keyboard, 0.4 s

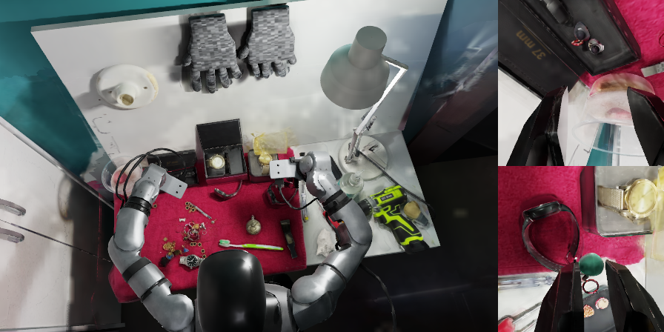R 99 963 364, -31 93 19, -6 -22 97, 18. L -297 1005 370, -23 92 32, -45 19 -87, 44. Camera 1089, -2 93 38, 100 2 0

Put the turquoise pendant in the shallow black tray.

R> d15 r12 w5 i1 e2 j2 x14
